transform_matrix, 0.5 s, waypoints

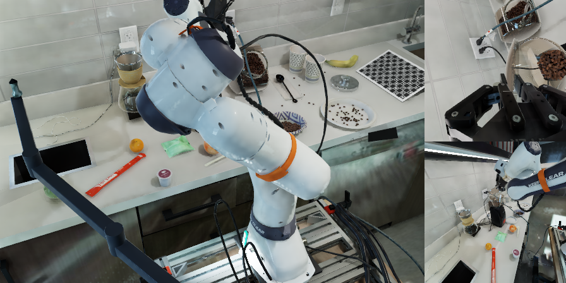R 616 -59 417, 69 -49 -53, -43 31 -85, 19. Camera -576 432 966, 71 -31 -64, -41 -91 0
matrix: -0.579 -0.430 0.693 0.616 -0.815 0.311 -0.489 -0.059 -0.006 -0.848 -0.530 0.417; gripper: 0.019

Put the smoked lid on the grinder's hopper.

matrix: -0.576 -0.532 0.620 0.619 -0.817 0.378 -0.435 -0.059 -0.003 -0.758 -0.653 0.401; gripper: 0.046
